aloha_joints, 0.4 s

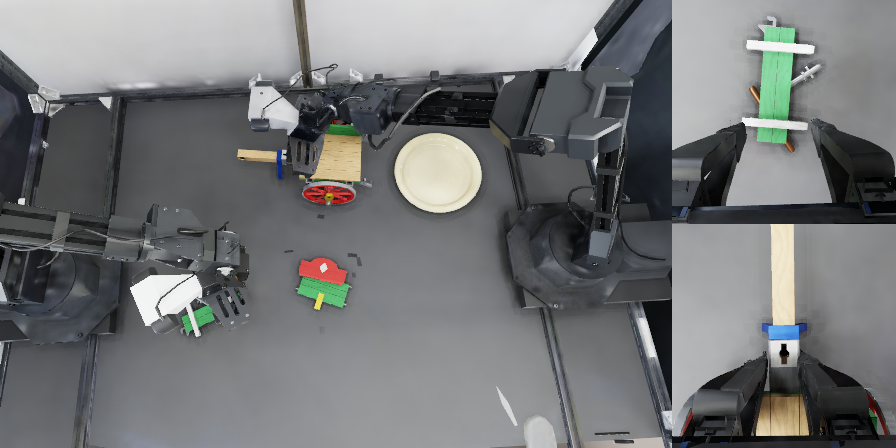R joints -27 29 -1 15 38 -31, 223 39 68, 5 45 -89, 99 -11 0, 22. L joints -4 10 25 -9 74 155, -48 173 77, -14 31 -94, 90 44 2, 51. Camera -162 -30 810, 31 -1 -95, -6 -100 -1
[-0.071, 0.170, 0.432, -0.161, 1.286, 2.699, 0.82, -0.471, 0.509, -0.026, 0.256, 0.669, -0.534, 0.35]

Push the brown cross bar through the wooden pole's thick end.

[-0.113, 0.203, 0.439, -0.131, 1.260, 2.718, 0.83, -0.471, 0.509, -0.026, 0.256, 0.669, -0.534, 0.00]
